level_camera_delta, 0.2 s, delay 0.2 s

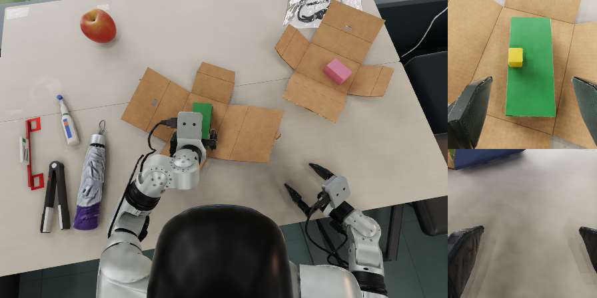R 188 642 138, -60 32 73, 79 7 61, 82. L -65 608 244, 6 64 77, 100 -1 -7, 69. Camera 671, 0 95 31, 100 0 0

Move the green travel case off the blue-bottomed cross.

L500527506500501502499
